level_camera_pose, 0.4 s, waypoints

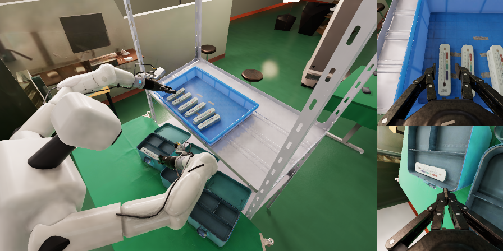R -163 905 585, -52 71 48, 69 68 -25, 0. L -103 706 995, 62 58 53, 66 -2 -75, 44. Camera 1047, 0 72 69, 100 0 0
R459726396448571548569568475000 L474677499562558553566498425044

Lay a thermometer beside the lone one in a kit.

L478684502564558551563498422044
